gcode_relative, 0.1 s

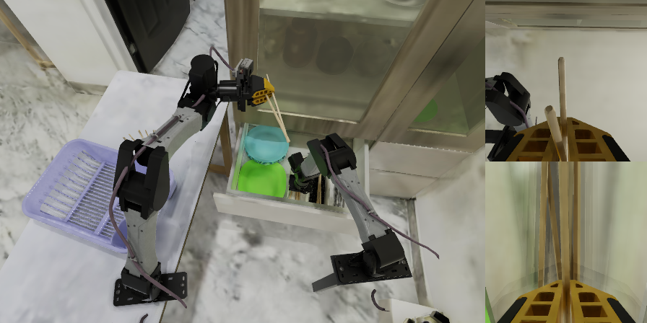R 393 -227 -340, 15 -5 -99, -29 -96 1, 3. L 430 -64 280, -9 -100 -1, 3 -1 100, 3. Camera -87 43 860, 47 -2 -88, -9 -100 -2

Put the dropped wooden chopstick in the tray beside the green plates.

T1 G91 G1 X-0.3 Y0.0 Z0.1 A0.0 B0.0 C0.0 S0.0
T2 G91 G1 X0.0 Y0.0 Z0.0 A0.0 B0.0 C0.0 S0.0
